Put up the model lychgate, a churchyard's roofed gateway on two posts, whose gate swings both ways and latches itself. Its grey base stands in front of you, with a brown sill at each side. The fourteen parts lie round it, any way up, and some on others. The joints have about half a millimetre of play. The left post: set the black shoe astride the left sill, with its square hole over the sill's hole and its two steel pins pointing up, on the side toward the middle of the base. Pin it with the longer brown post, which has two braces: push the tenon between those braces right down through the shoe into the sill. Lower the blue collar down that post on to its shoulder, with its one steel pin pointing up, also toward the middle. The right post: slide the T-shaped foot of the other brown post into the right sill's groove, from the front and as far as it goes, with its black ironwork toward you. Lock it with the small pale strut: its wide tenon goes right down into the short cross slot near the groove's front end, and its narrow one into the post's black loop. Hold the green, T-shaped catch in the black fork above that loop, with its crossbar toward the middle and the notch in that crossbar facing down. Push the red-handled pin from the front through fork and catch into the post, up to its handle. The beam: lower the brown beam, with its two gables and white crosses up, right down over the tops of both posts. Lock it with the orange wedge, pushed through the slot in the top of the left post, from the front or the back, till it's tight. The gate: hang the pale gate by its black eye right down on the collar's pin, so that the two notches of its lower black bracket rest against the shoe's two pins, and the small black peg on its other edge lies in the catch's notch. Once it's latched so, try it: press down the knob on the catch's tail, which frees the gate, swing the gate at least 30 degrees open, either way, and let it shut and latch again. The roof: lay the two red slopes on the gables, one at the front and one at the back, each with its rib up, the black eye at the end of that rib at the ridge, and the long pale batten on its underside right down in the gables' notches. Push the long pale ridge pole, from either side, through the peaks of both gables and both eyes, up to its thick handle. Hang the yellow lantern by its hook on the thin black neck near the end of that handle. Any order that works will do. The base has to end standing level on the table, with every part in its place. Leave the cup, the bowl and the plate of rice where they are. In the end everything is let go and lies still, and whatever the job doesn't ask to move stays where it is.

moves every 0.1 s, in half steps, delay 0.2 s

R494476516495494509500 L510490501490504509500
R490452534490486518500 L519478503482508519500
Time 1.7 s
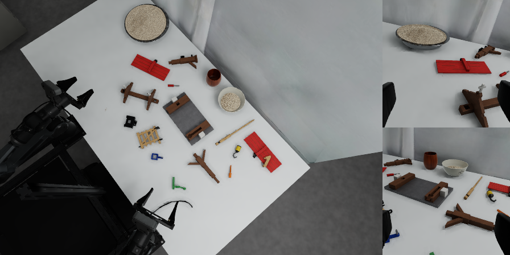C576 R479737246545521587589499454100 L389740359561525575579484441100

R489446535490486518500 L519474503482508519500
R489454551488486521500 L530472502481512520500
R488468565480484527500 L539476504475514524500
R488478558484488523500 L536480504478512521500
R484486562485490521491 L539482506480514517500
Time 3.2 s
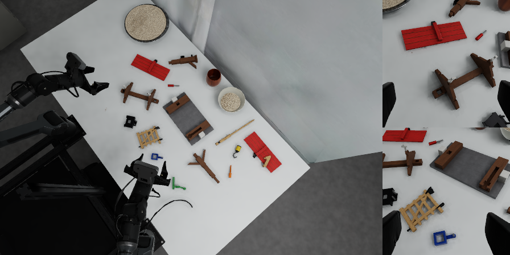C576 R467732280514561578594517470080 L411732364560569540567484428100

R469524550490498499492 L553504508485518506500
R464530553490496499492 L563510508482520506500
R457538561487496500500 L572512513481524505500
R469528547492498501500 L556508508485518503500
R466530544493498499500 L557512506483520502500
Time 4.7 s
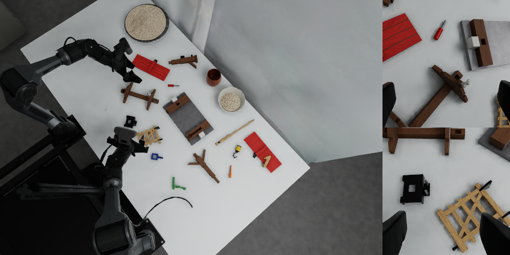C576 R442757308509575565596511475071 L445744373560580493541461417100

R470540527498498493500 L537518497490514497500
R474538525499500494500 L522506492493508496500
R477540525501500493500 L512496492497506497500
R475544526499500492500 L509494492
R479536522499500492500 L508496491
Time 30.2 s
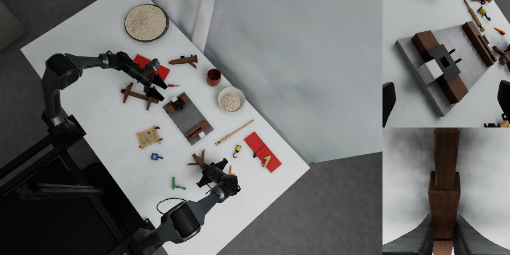C576 R517782275464586536425496434018 L472765360574551456495439421100

R525406555526480475490
R531408570534472468490
R527412574537468468490
R522418573538466469490
R521420572538466469490
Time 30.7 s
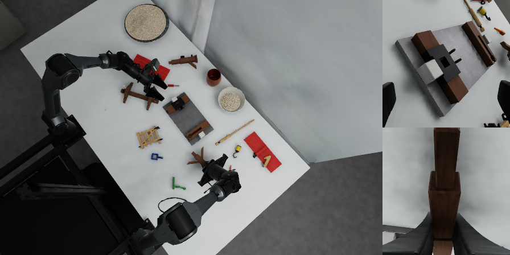C576 R518774279465586537433505426018 L472765360574551456495439421100

R518422572538466467490
R515424572538466467490
R515426572538466467490
R516426571538466467490
R515430570538468467490
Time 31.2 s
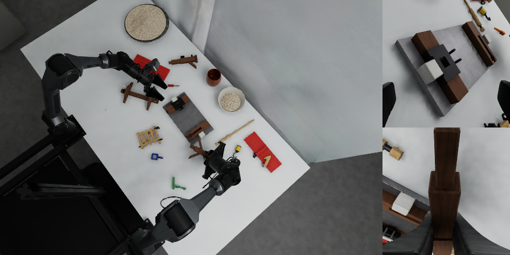C576 R519767289468584544456528415018 L472765360574551456495439421100

R511434569537468468490
R508436569535466467490
R509434570537466465490
R508434569537468465490
R506434568538468467490
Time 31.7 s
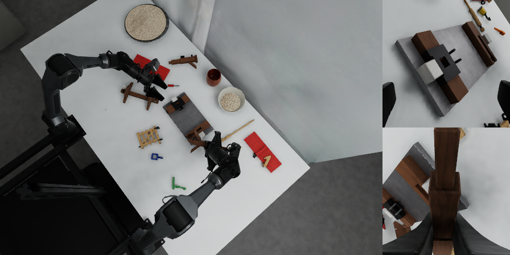C576 R519762299469580551484549414018 L472765360574551456495439421100

R506436568537468465490
R506436568538468464490
R505436566538470464490
R503434565538470464490
R502434567538470464490
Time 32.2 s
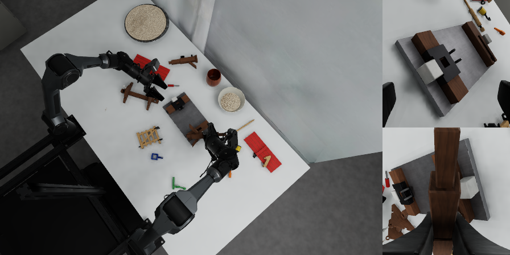C576 R517758309468576556515563424018 L472765360574551456495439421100

R502434567539470462490
R500434565541470464490
R499434564541470464490
R499436564541470464490
R496436564539470462490
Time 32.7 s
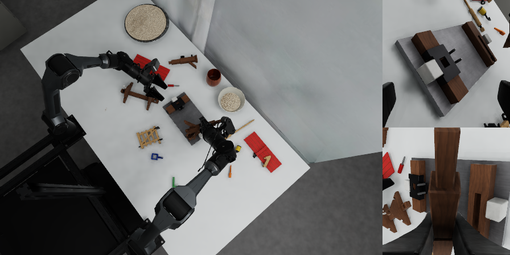C576 R514755318466571561544570443018 L472765360574551456495439421100

R494436563539472462490
R492436563539472462490
R490436562541472464490
R489436561541472464490
R487438559541472464490
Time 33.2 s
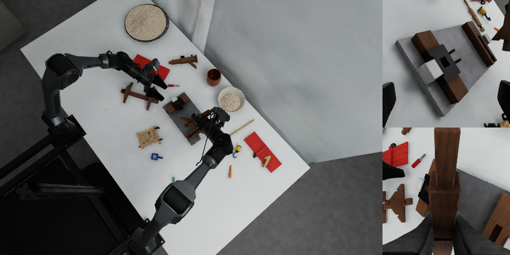C576 R511753327464567565568567469018 L472765360574551456495439421100

R485438558542472462490
R484438557542472462490
R484440557541472464490
R481440557541472464490
R480442556542472465490
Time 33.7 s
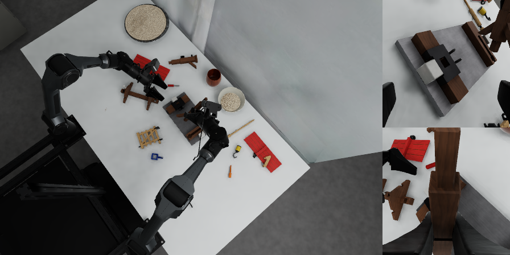C576 R506752335460562568584555499018 L472765360574551456495439421100

R474446554542472465490
R472448552542472465490
R469450553541472466490
R468452551541472466490
R466456547541472469490
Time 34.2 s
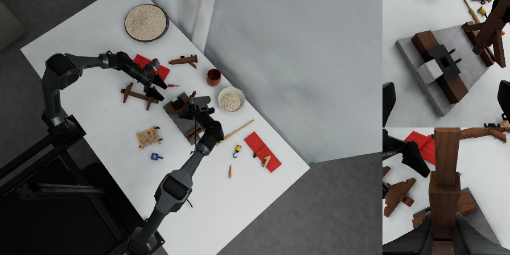C576 R499753343455558568589536528018 L472765360574551456495439421100

R467458543539474472490
R475456536534482478490
R479456532530486483490
R476460532526490488490
R472460534523490491490
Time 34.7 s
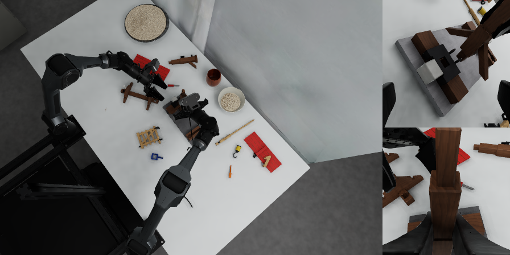C576 R492756347450555567585516551018 L472765360574551456495439421100

R471462535522492492490
R466462537522492495490
R462460533521492497490
R462460531518492497490
R462462531518492497490
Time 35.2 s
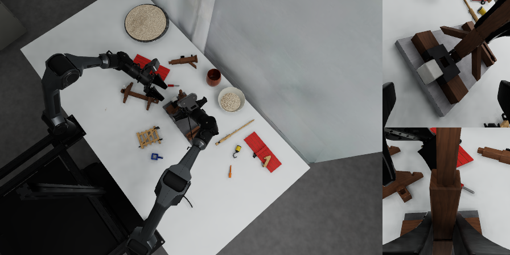C576 R491758348449554567582508557018 L472765360574551456495439421100

R463462532517494498490
R464462530516496500490
R467460530514498502490
R471458528513500503490
R478458523512500502490
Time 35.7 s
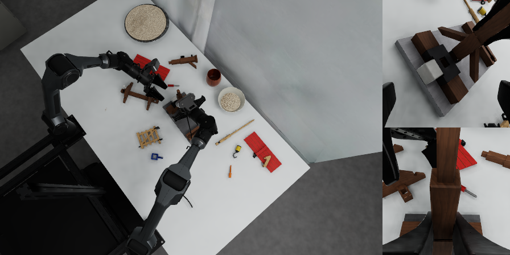C576 R489758349448554566580504560018 L472765360574551456495439421100

R478458523512500502490
R478460523512500502490
R481462520512500502490
R481462520512500502490
R483466517509500502490
R488468511507498501490
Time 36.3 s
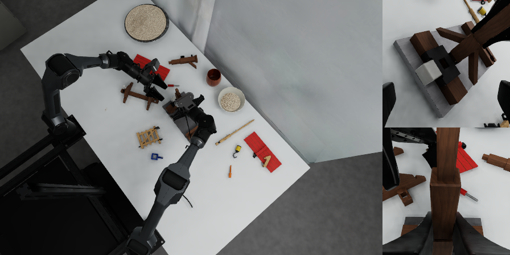C576 R488758350448553567580504560018 L472765360574551456495439421100

R492470506507498501490
R496474502
R499478502
R498482499
R498484499
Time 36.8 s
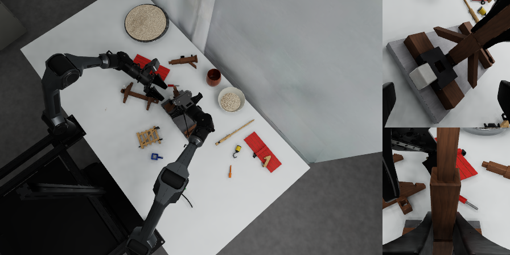C576 R487757352447551568580503560018 L472765360574551456495439421100

R500488500
R503498497
R522522489494502498490
R536536485491506495490
R534536487491506495490
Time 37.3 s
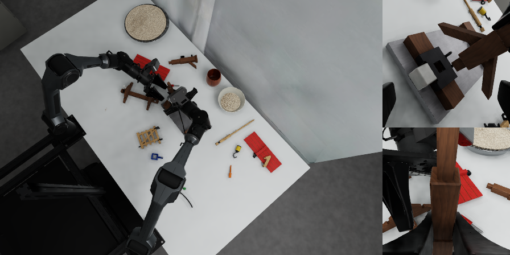C576 R481749354444545569578501563018 L472765360574551456495439421100

R523532491493504496490
R511520496
R503512500
R502506501
hold
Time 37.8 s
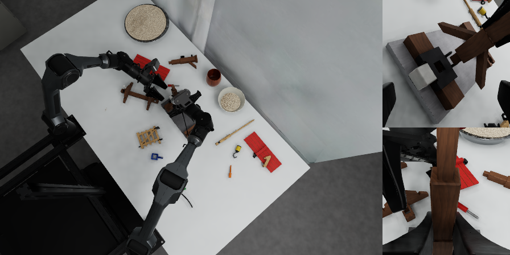C576 R485753352446549568579501561018 L472765360574551456495439421100

hold
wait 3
R495492506505500504490 L492498506
R492488509508500506490 L486498514500498500500
R488484511509500508490 L482498516500496500500
R488484511511500506490 L480500515
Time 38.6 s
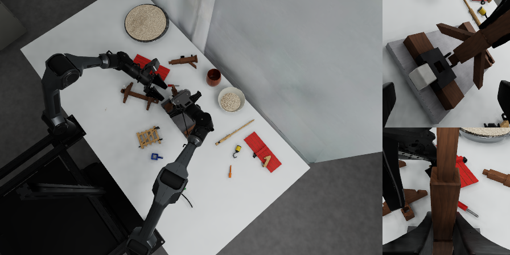C576 R485753352446549569579502561018 L472765360574551456495439421100

R491492511511500506490 L484504507
R491500511511500506490 L489506501
R491506511511500506490 L491506498
R492508509508500506490 L493506496
R492504506506500505490 L493506496
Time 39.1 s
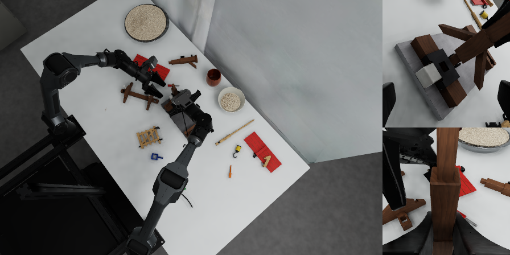C576 R484752354445542572580501560018 L470764362575550458496439421100

R493500505 L494506498
R493496502 L496504499
R493494502 L496502499
R493494502
R495494503
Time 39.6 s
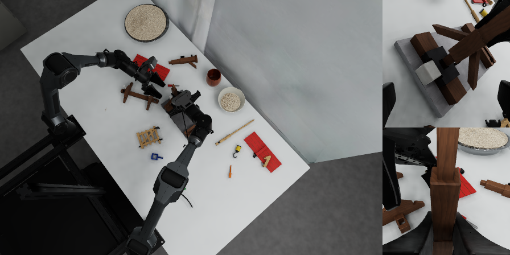C576 R484754355445540573580501560018 L470764362575550457496439421100

R496494502
R496496502
R497496500
hold
hold
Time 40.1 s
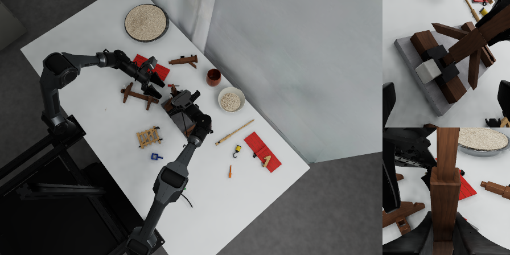C576 R484754355444539573580502560018 L469764362575551457496439421100

hold
R503502500
R504504498
R507508498
R508510496501502498490
R507510498
R504508498
R506502499
R506502499
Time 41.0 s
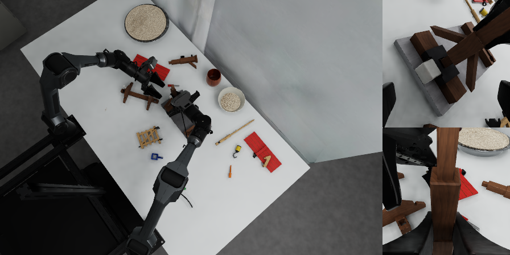C576 R483755355444539573580501560018 L469764362575551457496439421100

R506500499
R506500499
R503500500
hold
hold
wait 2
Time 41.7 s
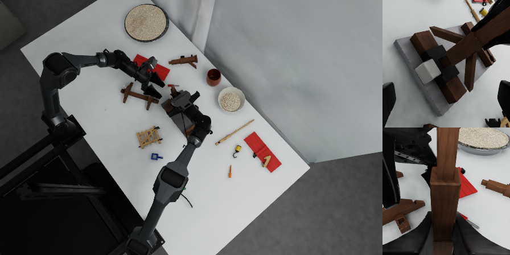C576 R483755355445539574580501560018 L469764362575551457496439421100

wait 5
R503504500
R503506500
R503510500
R501514498
R500514500
R500512500
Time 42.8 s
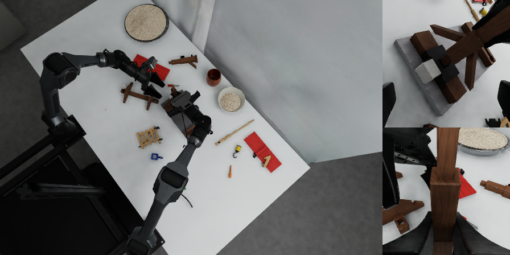C576 R484755355445538574580500560018 L469764362575551457496439421100

R500510500
R500510500
R500510500
R500510500
R500508500
hold
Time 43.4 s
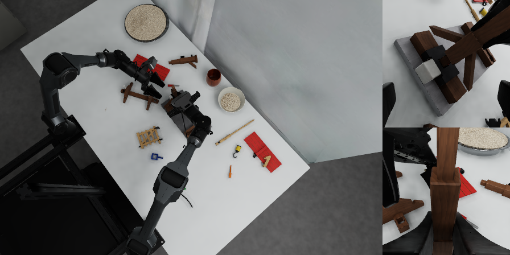C576 R484756355445539574580500560018 L469764362575551457496439421100

hold
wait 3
R500500500
R497502500
R496506502500498500490
R494508501
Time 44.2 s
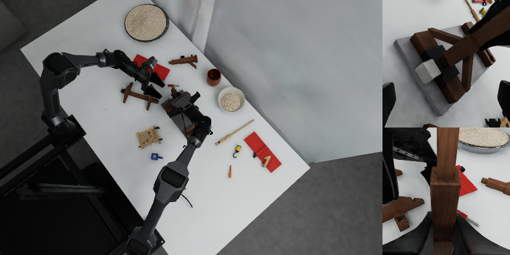C576 R484757355445539574580500560018 L469764362575551457496439421100

R494506501
R494500501
R494498501
R494500501
R494498501
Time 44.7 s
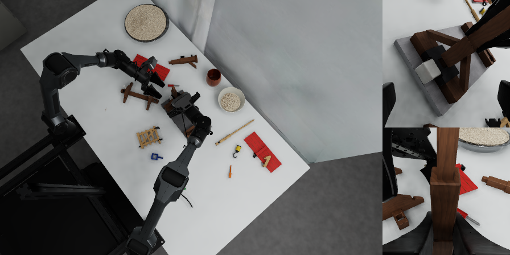C576 R484758355445539574580501560018 L469764362575551457496439421100

R496498502
hold
R501504498
R504510498
R504510498
R501510498
R500508500
R497510500
R494512501
R496510502
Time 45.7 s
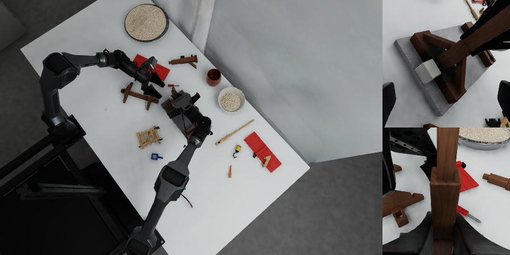C576 R484760355444539573580501560018 L469764362575551457496439421100

R497508500
R500508500
R500508500
R500508500
R500508500
R500506500
R500506500
R500506500
R500506500
R500506500
R500504500
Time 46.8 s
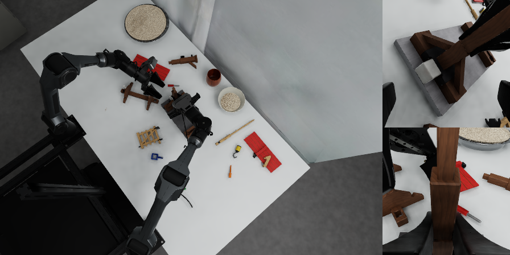C576 R484761355444538574580501560018 L469764362575551457496439421100

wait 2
R499500502 L485476508500492500500
R497498500 L469452516500484503500
R496498502 L466448519500480503500
R496498499500498500517 L462446521499476504500
R496498499500498500517 L455446523499474504500
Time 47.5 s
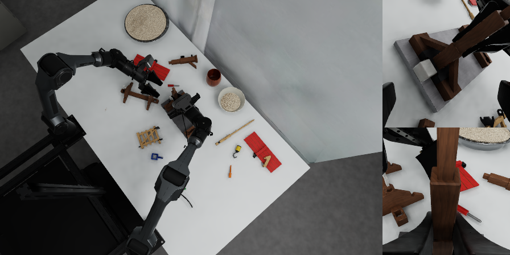C576 R484761355444538574580500560018 L466759363576550460498439421100

R496498499499498502513 L454446521499474504500
R498492496 L448446519500470503500
R502488494 L442446517500468503500
R505486491 L443450515499470504500
R506484489 L440452513497468503500
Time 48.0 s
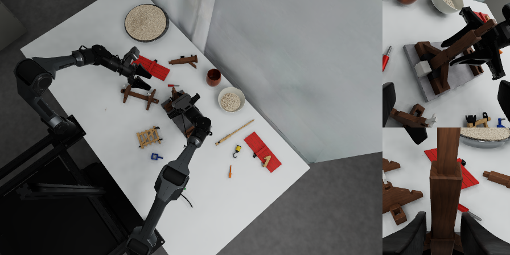C576 R484762355445539574580500560033 L457746365582551472511439421100

R507484488 L435454509499466502500
R509484489502498501500 L444464508499470502500
R522476474 L442470504497468500500
R530470460 L436472502497464500500
R518470450489506501500 L453482503497472500500
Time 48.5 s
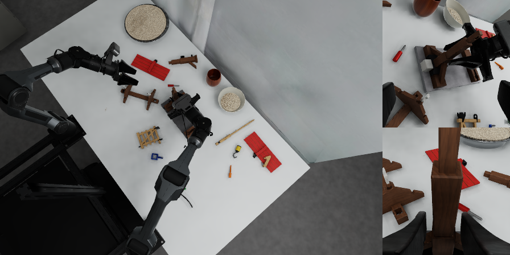C576 R484762354444539573580501560033 L444735365585551489526439425100

R501472449476514501500 L477492509499482502500
R477478447466520500500 L493502512499490502500
R460482448462522499500 L498504512499494502500
R446486442463524498507 L498504512
R443490437464524496507 L498502512
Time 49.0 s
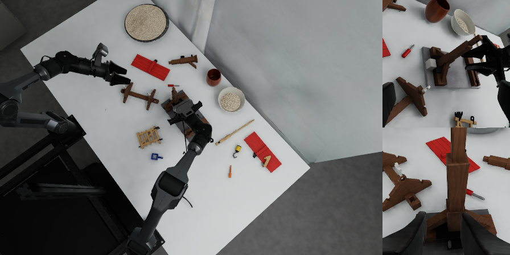C576 R485758344450548572584510553033 L437732364586550498534438429100

R462492452474520497500 L499502510
R466496451478520495505 L499502507
R465500442477522494505 L502502504
R468500442480522493500
R469502438484524492505
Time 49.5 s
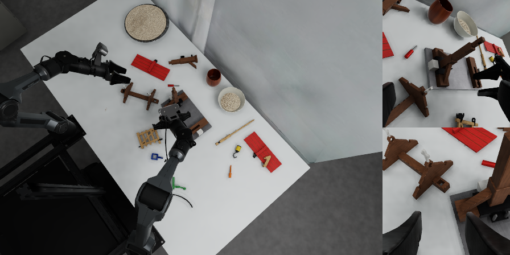C576 R474758333461564566591518537043 L437732365586551500536438430100

R471506432485524490505
R472508430486526488500
R479510428487526487505
R485512425492528485505
R487514422494528485500
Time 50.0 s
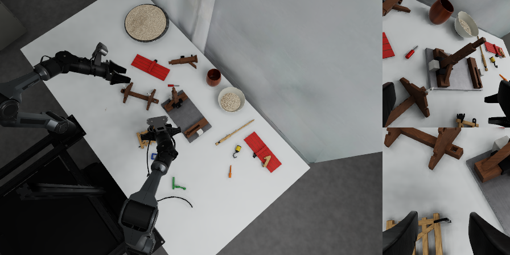C576 R466760318475575561597516520050 L437732366586551500536438430100

R493516421498528483500
R497518422503526484500
R502518426504526483500
R506518427513524482500
R509518427518524481500
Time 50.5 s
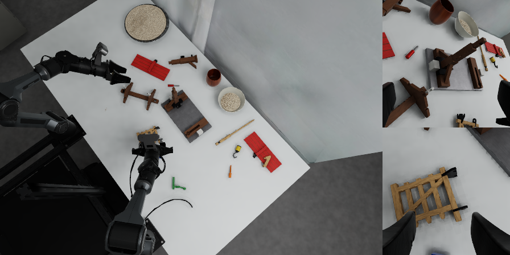C576 R462765300494580560600506502053 L437732366586551500536438430100

R509516432521522484500
R502518444530514489500
R497516456532510490500
R496514468532508496500
R495508481525504498500
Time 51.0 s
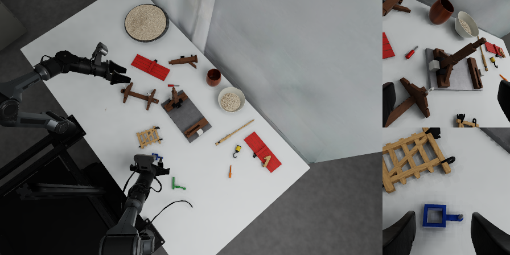C576 R463771284512573567599495487053 L437732366586551500536438430100

R492510491518500500500
R490514499514498502500
R489516501513496503500
R487514503510496503500
R487512503509496505500
